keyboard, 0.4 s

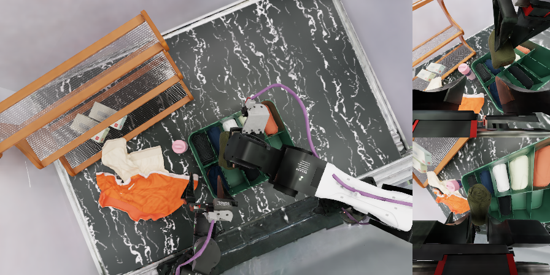R 71 695 -17, -35 89 28, 93 34 9, 32. L -3 717 -89, 7 19 98, 97 24 -11, 77. Camera 898, 0 100 4, 100 0 0

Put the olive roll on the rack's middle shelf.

R> a8 r10 w31 k2 e9 j3 x7 L> d28 f1 w29 i4 e5 j6 x1
